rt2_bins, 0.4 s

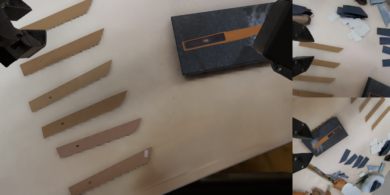R 386 -103 140, 34 27 -90, 87 -46 19, 30. L 412 211 83, 14 -13 -98, -85 -53 -5, 32. Camera 302 21 708, 3 7 -100, -1 -100 -7

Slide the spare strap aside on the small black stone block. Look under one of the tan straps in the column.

0 131 152 109 103 149 174 187 137 121 101 149 155 99 184
